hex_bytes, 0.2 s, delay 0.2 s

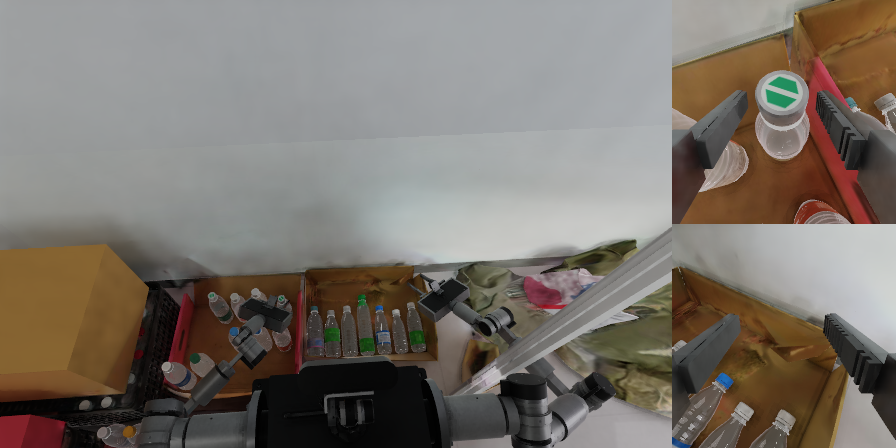R 291 1255 594, -51 47 72, 82 1 58, 55. L -201 1316 543, 25 70 66, 93 0 -36, 45. Camera 1486, 0 83 56, 100 0 0

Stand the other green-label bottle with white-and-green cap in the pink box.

8008008008008008006718F08016D0800800800685
